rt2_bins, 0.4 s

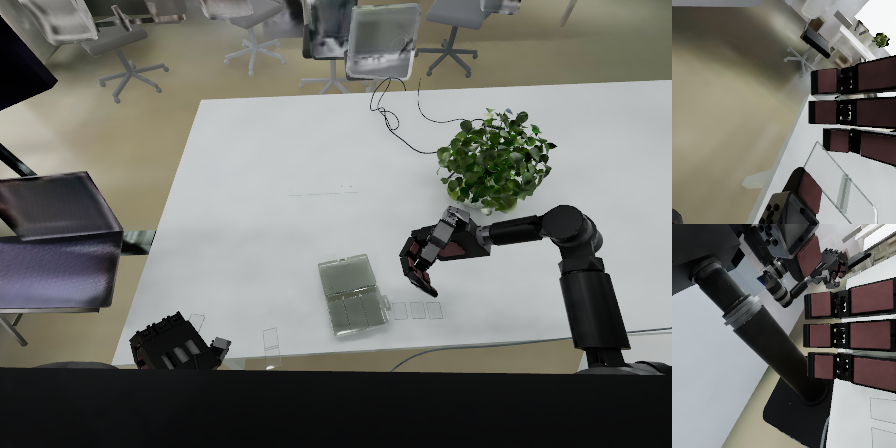R 438 -163 259, -6 99 13, -25 11 -96, 30, tips -23 93 159, -36 120 149, -40 142 127, -37 163 103. L 303 414 91, 76 6 -64, -1 -99 -11, 34, tips -23 -99 156, -23 -145 160, -39 -150 124, -39 -169 98. Base. Camera 110 -2 933, 57 3 -82, 1 -100 -2

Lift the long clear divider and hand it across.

0 128 130 128 128 128 128 190 128 128 128 128 128 128 128 128 128 128 128 128 141 119 141 127 128 118 186 128 128 128 128 128 128 128 128 128 128 128 128 128 128 128
